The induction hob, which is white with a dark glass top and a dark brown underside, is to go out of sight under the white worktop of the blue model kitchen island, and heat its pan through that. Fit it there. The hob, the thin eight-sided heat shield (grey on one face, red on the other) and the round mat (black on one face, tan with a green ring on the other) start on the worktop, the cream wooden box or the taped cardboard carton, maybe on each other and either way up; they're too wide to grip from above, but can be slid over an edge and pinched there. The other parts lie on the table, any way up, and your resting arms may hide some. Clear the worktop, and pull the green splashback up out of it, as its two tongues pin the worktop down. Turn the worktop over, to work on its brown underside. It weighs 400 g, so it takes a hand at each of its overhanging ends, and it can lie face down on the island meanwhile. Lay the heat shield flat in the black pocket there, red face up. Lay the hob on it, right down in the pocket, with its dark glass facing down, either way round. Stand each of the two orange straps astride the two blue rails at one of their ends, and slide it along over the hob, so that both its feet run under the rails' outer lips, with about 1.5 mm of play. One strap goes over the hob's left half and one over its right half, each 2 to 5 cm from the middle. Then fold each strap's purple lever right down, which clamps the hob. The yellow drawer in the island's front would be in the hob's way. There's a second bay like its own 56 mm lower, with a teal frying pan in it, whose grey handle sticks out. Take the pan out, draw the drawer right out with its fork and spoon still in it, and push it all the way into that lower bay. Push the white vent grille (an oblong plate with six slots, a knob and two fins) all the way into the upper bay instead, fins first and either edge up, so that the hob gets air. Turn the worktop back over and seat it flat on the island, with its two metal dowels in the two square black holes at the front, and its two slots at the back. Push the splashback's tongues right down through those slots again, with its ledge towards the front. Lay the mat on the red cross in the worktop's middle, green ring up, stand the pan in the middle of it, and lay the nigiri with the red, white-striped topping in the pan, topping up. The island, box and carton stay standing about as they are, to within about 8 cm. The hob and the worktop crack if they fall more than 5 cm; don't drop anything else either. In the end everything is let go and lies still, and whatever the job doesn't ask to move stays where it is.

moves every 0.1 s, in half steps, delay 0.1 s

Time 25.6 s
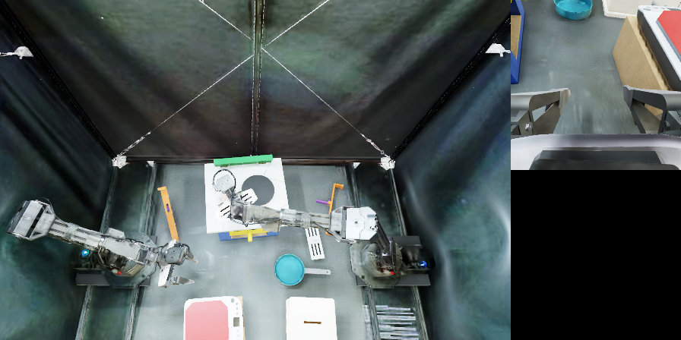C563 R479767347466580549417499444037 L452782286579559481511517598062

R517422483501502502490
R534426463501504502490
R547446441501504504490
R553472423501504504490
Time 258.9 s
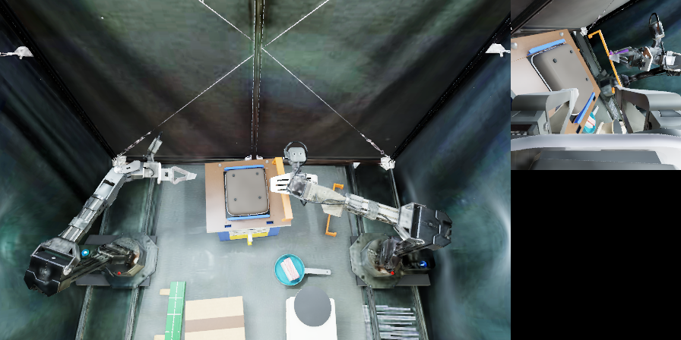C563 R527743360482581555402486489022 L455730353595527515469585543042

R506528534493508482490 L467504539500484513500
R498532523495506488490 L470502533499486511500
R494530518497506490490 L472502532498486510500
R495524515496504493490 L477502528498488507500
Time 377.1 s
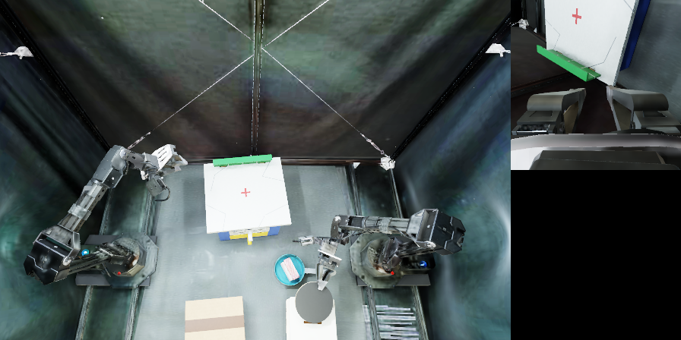C563 R557764272460530413500405468007 L443732368560578519574437524024

R460464555538492526494
R459466556539492527494
R457466558539492527494
R457466558540492529494
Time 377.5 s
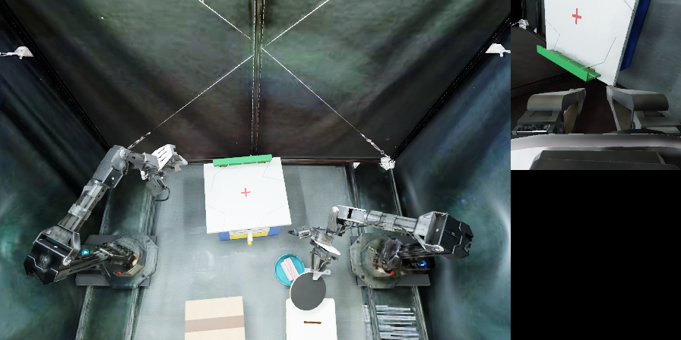C563 R552760280461543419516416448007 L443732368560578519574437524024

R457466561540492529494
R456464562539492530494
R454464563539494530494
R455464565540494529494
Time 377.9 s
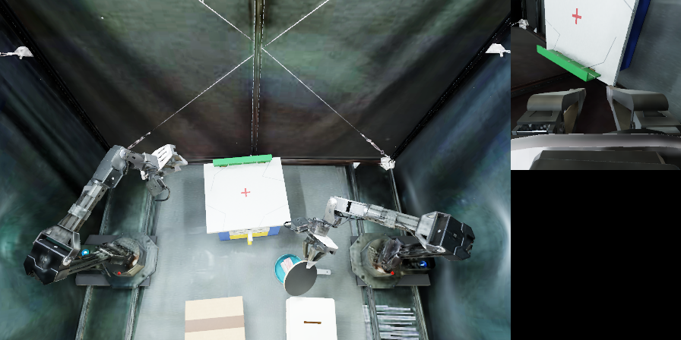C563 R547757289458554427533434432007 L443732368560578519574437524024

R455462565540494529494
R455460565540494529494
R454460563539492527494
R455462565539492527494
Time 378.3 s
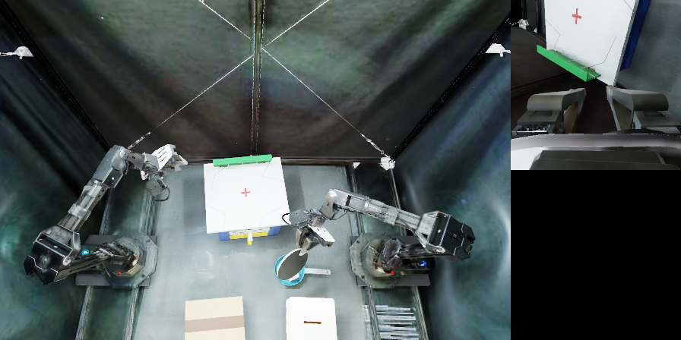C563 R540753299453564440548461421007 L443732368560578519574437524024

R454464566539494527494
R454464569541494526494
R452464567541494526494
R452462567541494526494
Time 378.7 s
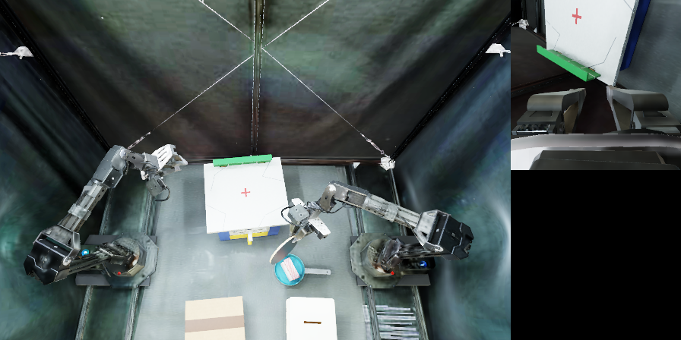C563 R535750308448569450557485419007 L443732368560578519574437524024

R455464567539494527494
R454462569539496527494
R455464570539496524494
R453464572539496524494
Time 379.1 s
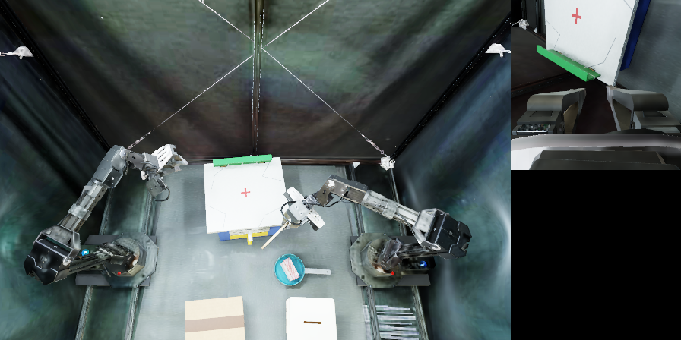C563 R528747318440571463562513423007 L443732368560578519574437524024

R453464572541494526494
R455466573541496526494
R456468572539496524494
R456468572541496523494
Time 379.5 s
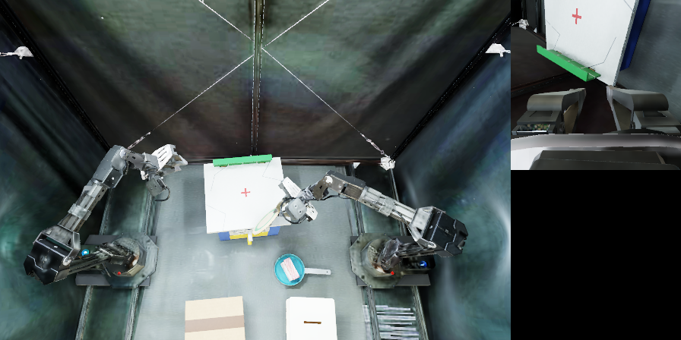C563 R521744329432570477564540434007 L443732368560578519574437524024

R456468572541496523494
R456468572541498523494
R456470572541498523494
R456472569541498523494
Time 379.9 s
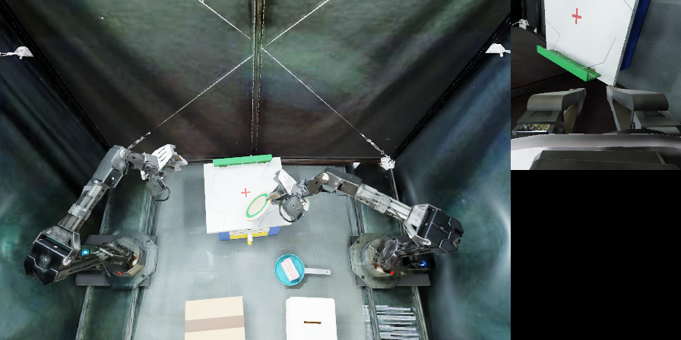C563 R515743339425566489562562452007 L443732368560578519574437524024

R458472568541498523494
R460474564541498523494
R463478561539498521494
R474480543524502516494
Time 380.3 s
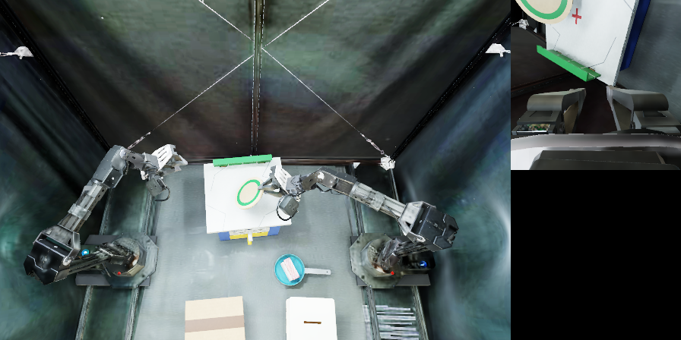C563 R508741349418558501556579475007 L443732368560578519574437524024

R482494537519504513494
R483504533518502511494
R484508530516502510494
R490508522507504508494
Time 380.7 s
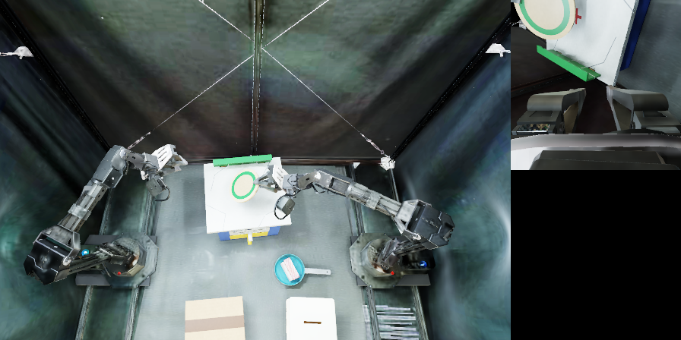C563 R504742355415552507551585489007 L443732368560578519574437524024

R496508517501506504494
R498508513498506504494
R496506511498504504494
R498506510
